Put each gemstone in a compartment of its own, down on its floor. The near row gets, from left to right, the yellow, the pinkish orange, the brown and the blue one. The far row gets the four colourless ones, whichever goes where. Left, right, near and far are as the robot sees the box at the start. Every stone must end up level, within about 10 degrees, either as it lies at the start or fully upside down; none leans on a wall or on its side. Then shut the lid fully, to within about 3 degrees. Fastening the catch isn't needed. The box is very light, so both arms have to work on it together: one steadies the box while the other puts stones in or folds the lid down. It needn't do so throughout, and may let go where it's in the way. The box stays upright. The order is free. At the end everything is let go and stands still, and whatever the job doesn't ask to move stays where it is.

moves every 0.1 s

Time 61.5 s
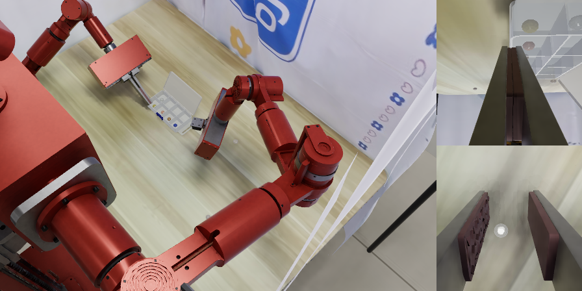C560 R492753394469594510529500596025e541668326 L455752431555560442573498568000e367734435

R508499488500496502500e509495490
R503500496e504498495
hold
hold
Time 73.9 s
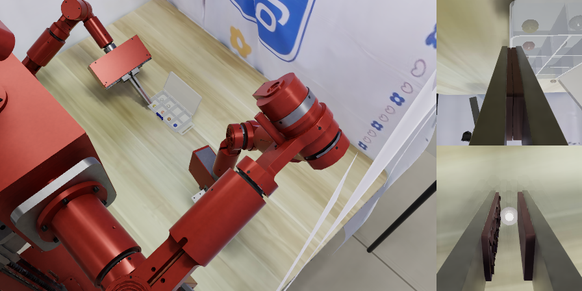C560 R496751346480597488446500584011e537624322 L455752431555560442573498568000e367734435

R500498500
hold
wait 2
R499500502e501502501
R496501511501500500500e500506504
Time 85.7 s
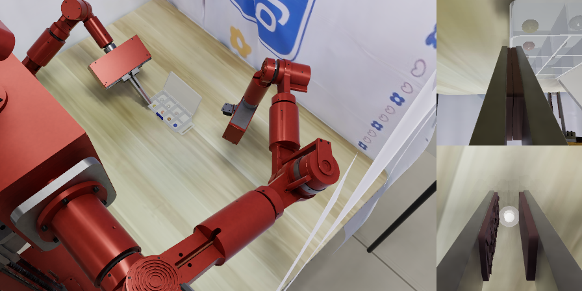C560 R512751405479597510543500590012e535676331 L455752431555560442573498568000e367734435

R473497516499509499500e485499515
R465496519500511499500e482499517
R461495521500512500500e479498518
R460494521500513500500e477497518
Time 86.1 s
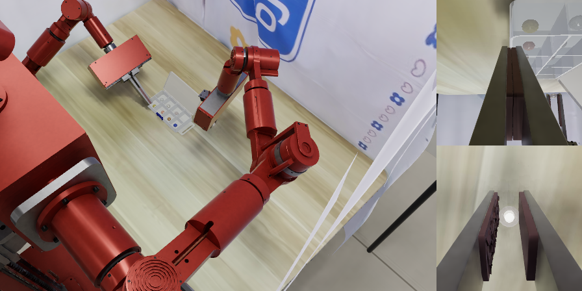C560 R497749414481597513559501581012e527675338 L455752431555560442573498568000e367734435

R459493519501512500500e477498517
R461493516501511500500e479498515
R466493513501510500500e481497513
R474494510501507500500e485498509
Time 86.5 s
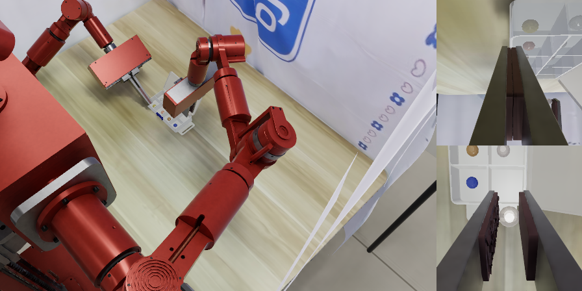C560 R481746420484597517572500570012e518674344 L455752431555560442573498568000e367734435

R484497506501503500500e491499505
R494499502e497500502
hold
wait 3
R499502501
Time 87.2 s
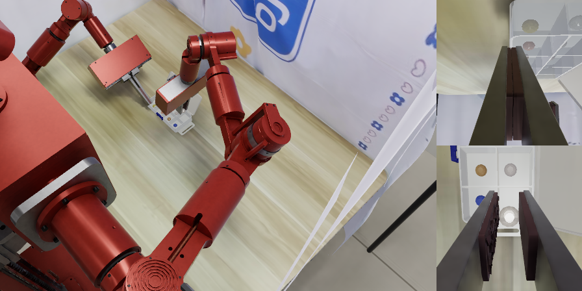C560 R478746421484597518573499569012e516674346 L455752431555560442573498568000e367734435

R499505501
R499508501
R498509501500501501500
R498505501
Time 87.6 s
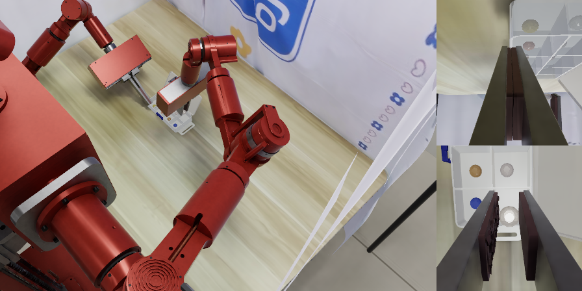C560 R478748422484597519573499568012e516676346 L455752431555560442573498568000e367734435

R499505501
R499507501
R499506501
R499504501
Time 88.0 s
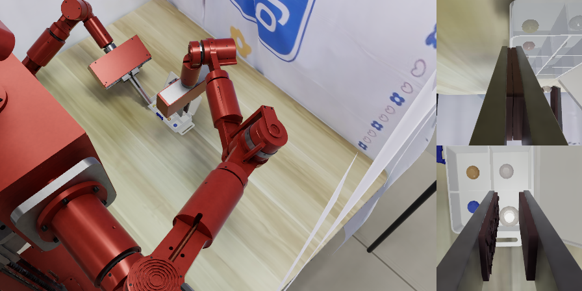C560 R478751422484597519574499568012e515677346 L455752431555560442573498568000e367734435

R499504501
R499504500
R499504500
R500503500
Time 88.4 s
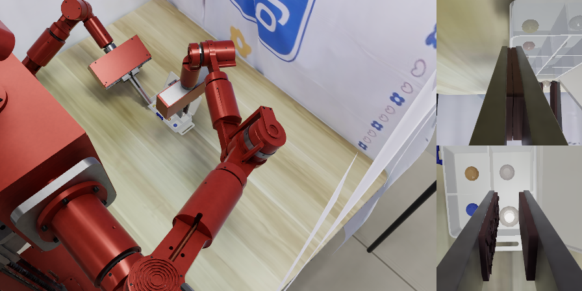C560 R478752423484597519574499568012e514677346 L455752431555560442573498568000e367734435

R500502500
R500501500500500500514
R500501500500500500505
hold
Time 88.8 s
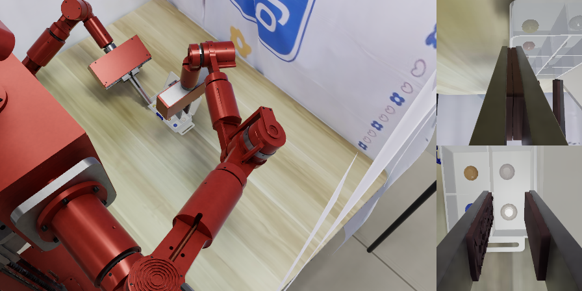C560 R478753423484597519574499568019e514678346 L455752431555560442573498568000e367734435

hold
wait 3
R500497500
R500494500
R500491500
